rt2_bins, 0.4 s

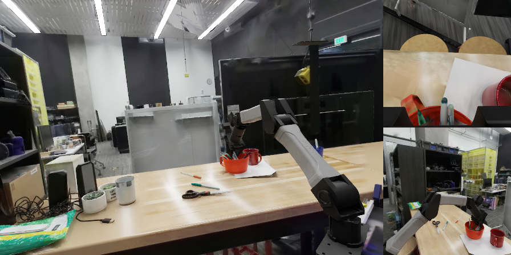R 537 -275 75, 58 -31 -75, -47 -88 0, 29. Camera -109 558 359, 76 -64 -11, -65 -76 -8

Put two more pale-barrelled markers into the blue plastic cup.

0 128 128 125 127 128 128 203
